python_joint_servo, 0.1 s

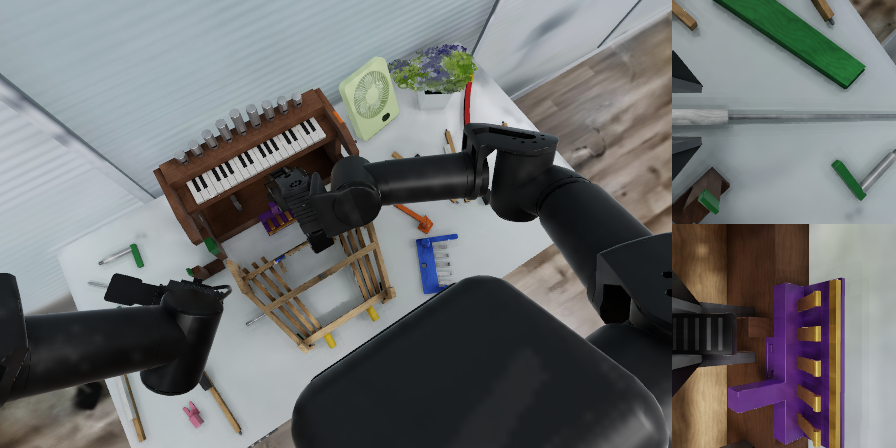R joints -49 -28 75 -94 87 -15 67, 525 -46 109, 70 0 -71, 0 100 0, 31. L joints -108 23 -153 -125 -159 -51 26, 383 248 75, 25 27 -93, 73 -68 0, 34. Camera 163 28 848, 26 -16 -95, -52 -85 0
right.servo_j([-0.851, -0.486, 1.308, -1.641, 1.515, -0.269, 1.174])
right.gripper.move(0.031)
left.servo_j([-1.878, 0.405, -2.679, -2.177, -2.778, -0.896, 0.459])
left.gripper.move(0.034)

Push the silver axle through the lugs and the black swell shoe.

right.gripper.move(0.029)
left.servo_j([-1.855, 0.393, -2.663, -2.165, -2.771, -0.908, 0.458])
